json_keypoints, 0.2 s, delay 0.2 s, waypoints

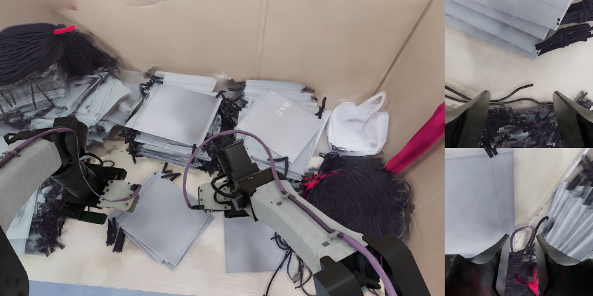R 387 -71 31, 32 3 -95, 93 15 33, 32. L 332 320 53, -4 -15 -99, -99 13 2, 77. Camera 110 -7 705, 52 5 -85, 9 -100 0
{"right": {"points": [347.6, -74.3, 144.3, 362.5, -74.4, 22.5, 410.7, -66.8, 39.3]}, "left": {"points": [336.2, 337.7, 171.7, 284.0, 326.4, 53.8, 379.8, 314.1, 52.2]}}

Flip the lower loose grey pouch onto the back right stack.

{"right": {"points": [344.4, -75.3, 123.8, 360.4, -74.3, 2.1, 408.8, -67.3, 19.6]}, "left": {"points": [337.0, 338.3, 171.2, 284.3, 326.9, 53.5, 381.2, 314.7, 51.8]}}
